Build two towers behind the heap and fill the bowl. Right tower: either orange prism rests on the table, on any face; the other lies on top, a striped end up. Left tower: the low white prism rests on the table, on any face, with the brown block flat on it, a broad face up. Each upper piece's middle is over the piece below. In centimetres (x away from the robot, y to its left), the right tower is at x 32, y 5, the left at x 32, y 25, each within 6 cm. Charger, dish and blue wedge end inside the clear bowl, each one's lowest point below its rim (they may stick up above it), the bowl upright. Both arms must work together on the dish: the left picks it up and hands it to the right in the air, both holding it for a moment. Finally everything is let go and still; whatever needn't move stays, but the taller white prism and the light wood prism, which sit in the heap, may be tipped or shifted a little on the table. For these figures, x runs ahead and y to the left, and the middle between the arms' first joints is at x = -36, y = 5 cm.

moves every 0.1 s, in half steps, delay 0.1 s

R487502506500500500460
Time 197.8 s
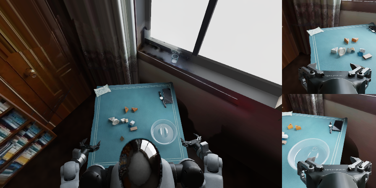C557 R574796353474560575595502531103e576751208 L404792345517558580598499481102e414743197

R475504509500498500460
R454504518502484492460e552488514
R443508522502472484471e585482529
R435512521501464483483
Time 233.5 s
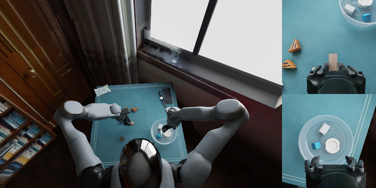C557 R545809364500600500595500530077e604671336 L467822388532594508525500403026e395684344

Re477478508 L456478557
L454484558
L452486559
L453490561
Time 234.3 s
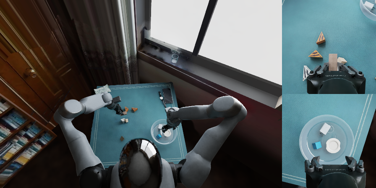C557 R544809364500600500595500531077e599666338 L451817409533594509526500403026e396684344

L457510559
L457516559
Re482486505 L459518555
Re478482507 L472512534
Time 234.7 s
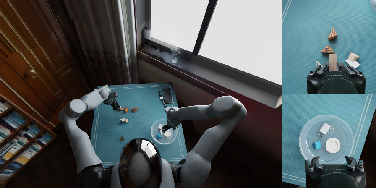C557 R544809364500600500595500530077e599666338 L443820420533594509526500403026e399690347

L478514528
L483520525
L483522525
L485514521
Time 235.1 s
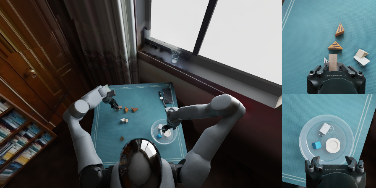C557 R544809364500600500595500531077e596664338 L438823426532594509526500404026e402696349

Re486490504 L493514514
Re483488504 L495514508
L499514503
L499512503
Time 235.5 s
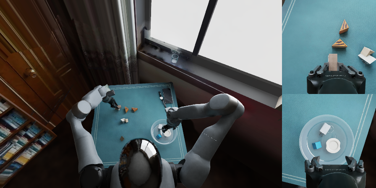C557 R544809364500600500595500531077e594662339 L436826429532594509527501404026e404700350

L502512503
L502510503
Re488492503 L499510503
Re486490504 L501508502
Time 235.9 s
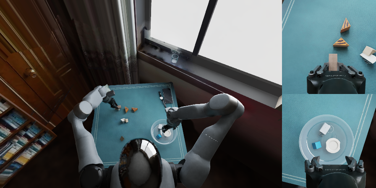C557 R544809364500600500595500530077e594662339 L436828429532594509527501404026e404702351

L502504499
L504500500
Le509498503
L503500498
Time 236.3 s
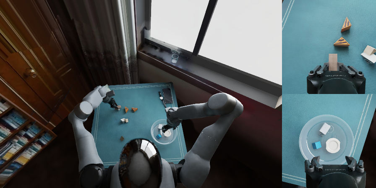C557 R544809364500600500595500531077e592661339 L436829430532594509527500404026e405703351

hold
hold
hold
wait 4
L500500500499500498522
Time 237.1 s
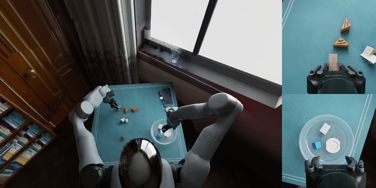C557 R544809364500600500595500531077e592661339 L436829429532594509526500404026e406702351

L500500500500500500522
L496488500500500500517
L493474497500500500505
L493468497
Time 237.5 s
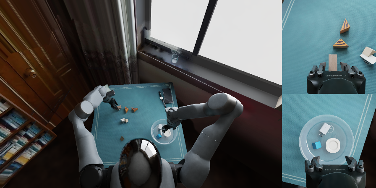C557 R544809364500600500595500531077e592661339 L437827430533594509526500403046e406701351

L498470494500502500500
L521476491499508498500
L535480492499512498500
L554490491501516497500
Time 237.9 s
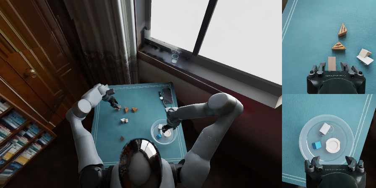C557 R544809364500600500595500531077e592661339 L438821429534594508523500403047e405697351

L568496492500520496500
L567506490498520497500
L566510496501518497500
L564512497501518497500
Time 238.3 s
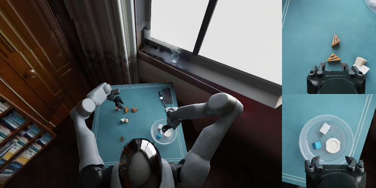C557 R544809364500600500595500531077e592661339 L451821427537593503510500400047e410697353

L561514494501518497500
L537510498502512499500
L528512499500510500500
L531512499499510498500
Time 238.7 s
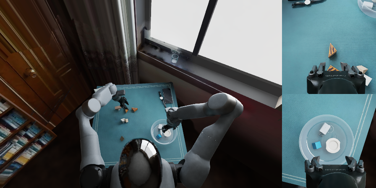C557 R544809364500600500595500531077e592661339 L462823426539592500499500400047e416701355

L535514499499510498500
L524510501502506499500
L513506501
L511508498500504500500
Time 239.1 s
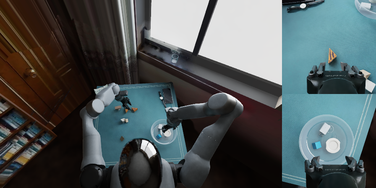C557 R544809364500600500595500531077e592661339 L467825426540592498494500400047e420704356

L514510496
L513510499500504500500
L510508501
L512508500500504500500
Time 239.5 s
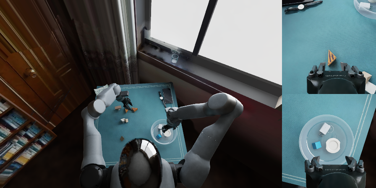C557 R544809364500600500595500531077e592661339 L469827426540592497492500400047e422705356

L512508500
L510508501500504500500
L506506498
L504502500
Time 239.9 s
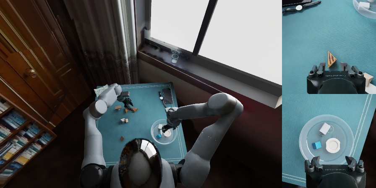C557 R544809364500600500595500531077e592661339 L471828426540591496489500401047e423707356

hold
hold
L514516500
L525530503
L523532499
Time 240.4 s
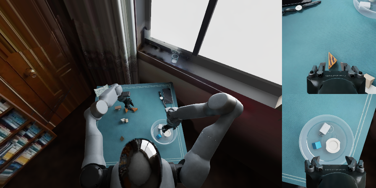C557 R544809364500600500595500531077e592661339 L473830426540591496489500401047e425709356

L513526501
L507516503
L507510500
L504504502499500498464
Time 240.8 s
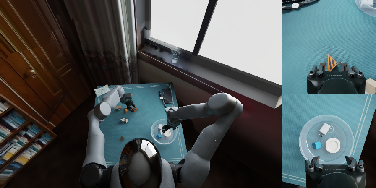C557 R544809364500600500595500531077e592661339 L475835425540592496489500401047e428714356

L504502502499500498464
L501500502500500500475
L503500501500500500483
L505490504500500500483
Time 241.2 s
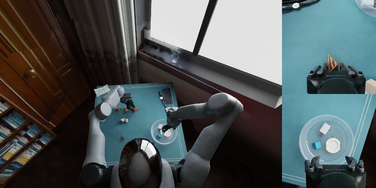C557 R544809364500600500595500531077e592661339 L475835426540591495489500401028e429715356

L505480508500500500483
L511478517500484500490
L514484522500468500490
L514494515499464498490
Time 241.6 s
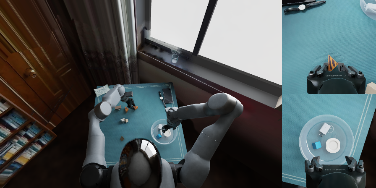C557 R544809364500600500595500531077e592661339 L477832429540591499497500400028e428713357

L507502515500462500490
L509506511500464500490
L509506506497472499490e481504496
L506508506497478499490e483510496
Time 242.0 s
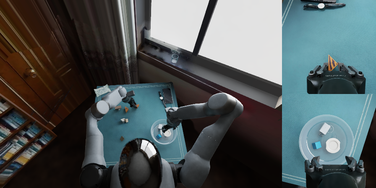C557 R544809364500600500595500531077e592661339 L480832432539591510523501403028e425709356

L503508508499482498490
L498512501499486498490
L494514502500486500490
L496514500500486500490
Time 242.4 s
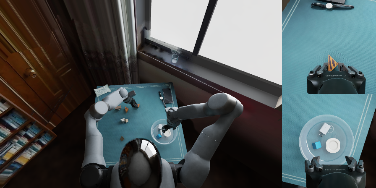C557 R544809364500600500595500531077e592661339 L482833434538591515535501406028e424711356

L498510501497490499490
L494508499
L495502503
hold
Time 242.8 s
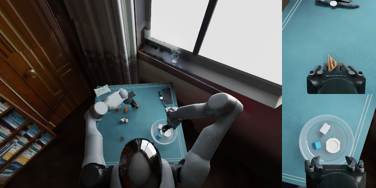C557 R544809364500600500595500531077e592661339 L481835434537591516540500408028e423712356

hold
L500500500500500500522
L500500500500500500522
L498488497500500500517
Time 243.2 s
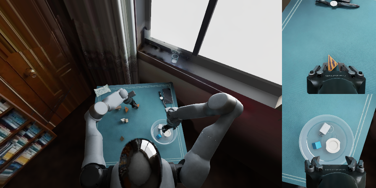C557 R544809364500600500595500531077e592661339 L481835434537591516540500408038e423712356

L495474496500500500505
L483466496500490500500
L475466495500480500500
L480476487500474500500
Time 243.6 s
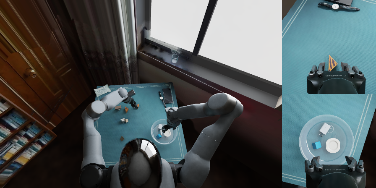C557 R544809364500600500595500531077e592661339 L480830434536591518544500410049e419707355

L483482485499468498500
L483488480499466498500e470468491
L480488484499464498500e478464492
L476492482498466501500
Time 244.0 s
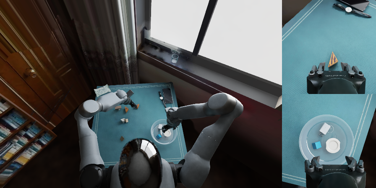C557 R544809364500600500595500531077e592661339 L476826433532591527565500424049e412702353

L472496482498466501500
L478494484500466500500
L478494484500466500500e492474495
L478496484499464498500e502470499
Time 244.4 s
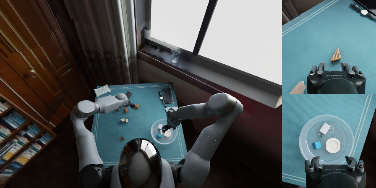C557 R544809364500600500595500531077e592661339 L471824430523591534583500444049e407699352

L475498487499466503500
L481502481498468501500
L479500485500466500500
L472506487500464500500
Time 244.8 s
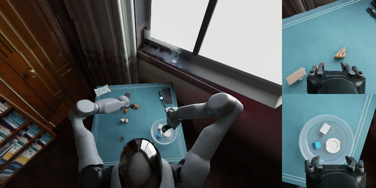C557 R544809364500600500595500531077e592661339 L467824428513591539595500468049e406696351

L476506485499464498500e499500498
L474508486499464498500e500500500
L474506488501466502500
L491506489500480500500
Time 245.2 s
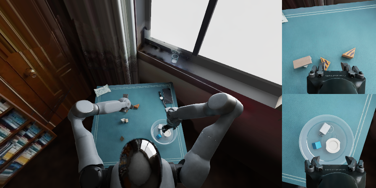C557 R544809364500600500595500531077e592661339 L461825426502591541600500495049e405696351

L494508490497484499500
L487508494500478500500
L489506498500478500500
L497504495500488500500e491522497
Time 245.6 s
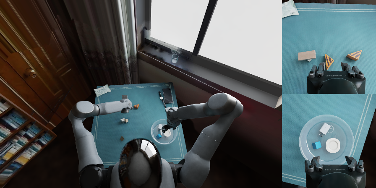C557 R544809364500600500595500531077e592661339 L459826425496591540599500511049e405699351

L497504499500492500500e491526497
L489510498500490500500
L484512501500488500500
L486512500500486500500
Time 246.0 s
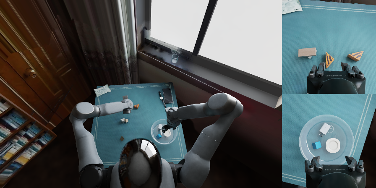C557 R544809364500600500595500531077e592661339 L459827424493591540599500517049e405702351

L491506501500492500500
hold
Le493510497
Le493510497
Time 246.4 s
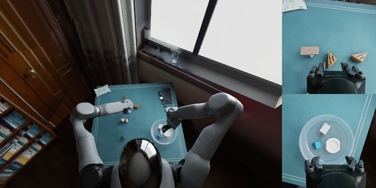C557 R544809364500600500595500531077e592661339 L458828424492591540598500521049e405704351

L493502500
L488500500
L489500502
L496500500
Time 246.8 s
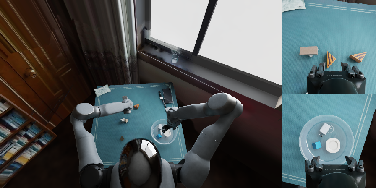C557 R544809364500600500595500531077e592661339 L458828424492591540598499521049e404705351

L496500500
L496500500
L496500500
L496500500
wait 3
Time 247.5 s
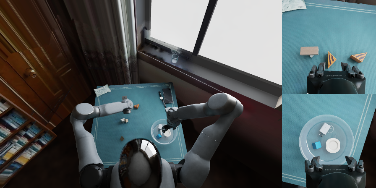C557 R544809364500600500595500531077e592661339 L457828424492591540598500522049e404705351

hold
L498514511500498500500
L496528519500496500500
L500530519
L504526514
L505516511
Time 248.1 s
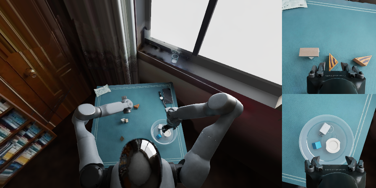C557 R544809364500600500595500531077e592661339 L456833427491591539597499524049e406708351

L504510507
L508504505500502500462
L508504502500502500462
L510502501500502500473
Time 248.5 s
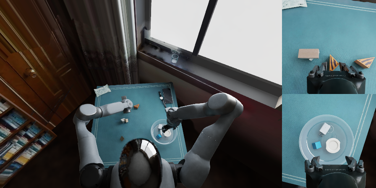C557 R544809364500600500595500531077e592661339 L455835428490591539597500524033e407710351

L509500499500502500484
L511492498500502500484
L512482497500502500484
L521464499500506500490
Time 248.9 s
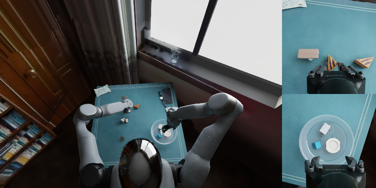C557 R544809364500600500595500531077e592661339 L456834428490591539597500524028e407709352

L524452501500510500490
L535452506500512500490
L544458510500514500490
L559468514500516500490e519496507
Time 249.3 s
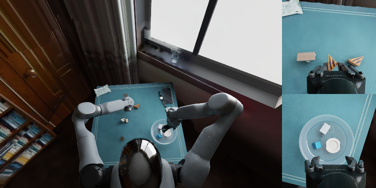C557 R544809364500600500595500531077e592661339 L460826429493591540598500517028e407704352

L567474519502516499490e527504509
L565490520501514497490
L560498519500514500490
L540500515500508500490
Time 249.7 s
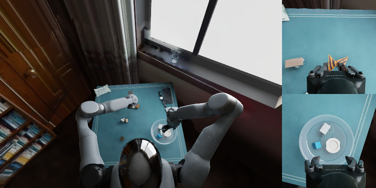C557 R544809364500600500595500531077e592661339 L472822432497591540600500507028e412704354

L534506512500506500490
L531512511500508500490
L533512507500508500490
L522510508500506500490
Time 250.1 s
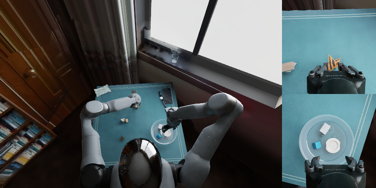C557 R544809364500600500595500531077e592661339 L478824434499591540600500502028e417706355

L518510505
L514512503
L513512501500504500490
L513512501
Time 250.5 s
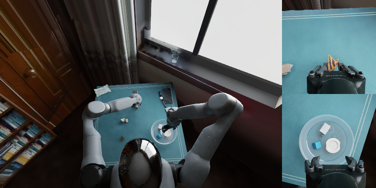C557 R544809364500600500595500531077e592661339 L480826435500591540600500500028e420708356

L510512501
L513512499500504500490
L512506500
L509502499
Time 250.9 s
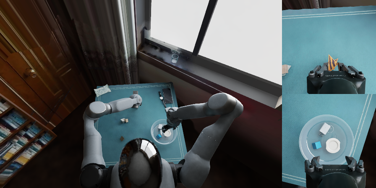C557 R544809364500600500595500531077e592661339 L480828436501591541600500499028e421709356

L509502499
L511502498
L509502496
L509502496
